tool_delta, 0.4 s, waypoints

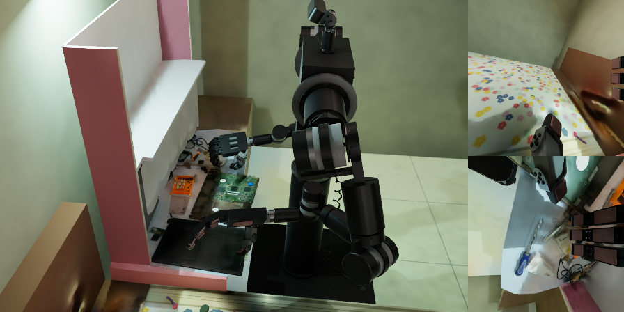R -39 1313 1845, -42 74 -53, -72 8 69, 62, tips -28 91 162, -22 154 179, -27 177 156, -24 196 129. L -8 1139 1069, -53 84 6, 64 36 68, 122, tips -34 -91 164, 70 -223 214, 65 -250 188, 62 -267 155. Camera 1361, 0 56 83, 100 0 0

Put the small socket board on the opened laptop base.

R508510507499499502499t500500500 Li499500500m500500500r500500500
